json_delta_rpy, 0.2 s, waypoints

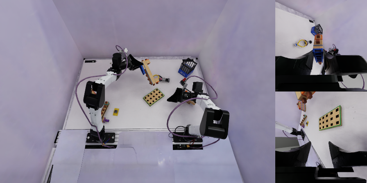R 252 -202 113, 37 83 -41, 39 -54 -74, 68. L 488 16 234, 51 -85 -14, -30 -32 90, 31. Camera -178 27 953, 51 1 -86, 0 -100 -2

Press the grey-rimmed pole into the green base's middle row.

{"right": {"position": {"x": 24.9, "y": -2.8, "z": 37.7}, "rotation": {"roll": 10.5, "pitch": -0.3, "yaw": -7.0}, "grip": 0.82}, "left": {"position": {"x": -9.2, "y": 4.5, "z": 1.9}, "rotation": {"roll": -10.6, "pitch": -0.6, "yaw": -3.0}, "grip": 0.00}}
